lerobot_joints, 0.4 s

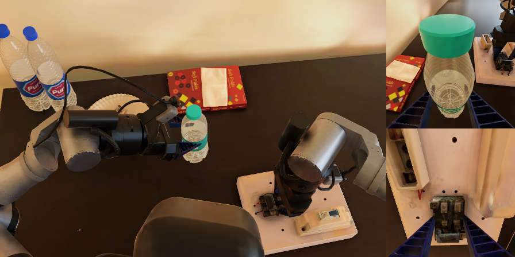R joints -94 -79 72 -117 -104 82 42, 317 -194 54, 0 1 -100, -94 -34 0, 48. L joints -42 59 -17 -123 82 55 96, 419 28 151, 41 -79 -45, -89 -45 -1, 52. Camera -41 -34 994, 49 7 -87, 14 -99 0
{"right_j1.pos": -93.6, "right_j2.pos": -78.7, "right_j3.pos": 72.1, "right_j4.pos": -117.4, "right_j5.pos": -104.5, "right_j6.pos": 82.3, "right_j7.pos": 42.0, "right_grip.pos": 47, "left_j1.pos": -42.4, "left_j2.pos": 59.4, "left_j3.pos": -16.8, "left_j4.pos": -123.2, "left_j5.pos": 82.1, "left_j6.pos": 54.7, "left_j7.pos": 95.7, "left_grip.pos": 51}

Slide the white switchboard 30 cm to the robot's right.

{"right_j1.pos": -90.6, "right_j2.pos": -86.4, "right_j3.pos": 72.1, "right_j4.pos": -116.8, "right_j5.pos": -105.4, "right_j6.pos": 81.6, "right_j7.pos": 35.1, "right_grip.pos": 4, "left_j1.pos": -43.9, "left_j2.pos": 56.7, "left_j3.pos": -19.9, "left_j4.pos": -127.7, "left_j5.pos": 83.5, "left_j6.pos": 55.9, "left_j7.pos": 96.5, "left_grip.pos": 12}
